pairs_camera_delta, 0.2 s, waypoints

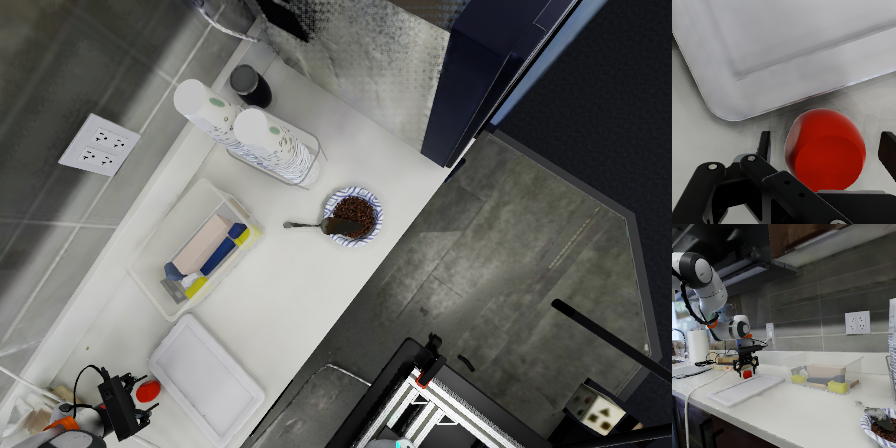R -528 474 830, 20 6 98, 49 86 -16, 81. Camera 758, -19 -6 -98

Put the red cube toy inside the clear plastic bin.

position x=-2 y=+0 z=+3 rotation rx=+0.6 ry=-0.2 rz=+0.1 grip=-62
